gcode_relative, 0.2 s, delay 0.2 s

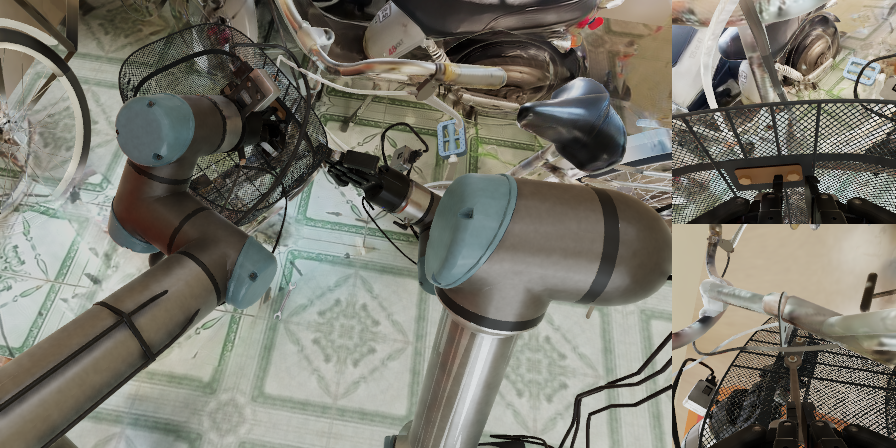R 542 -41 629, 25 83 49, 30 42 -86, 8. L 578 36 677, 61 -36 -70, -75 -55 -36, 22. Camera 57 -24 1304, 45 -4 -89, -6 -100 2

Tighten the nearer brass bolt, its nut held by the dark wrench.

T1 G91 G1 X0.0 Y0.0 Z0.0 A0.0 B0.0 C0.0 S0.2
T2 G91 G1 X0.4 Y-1.3 Z-0.8 A-9.3 B11.3 C1.5 S21.6
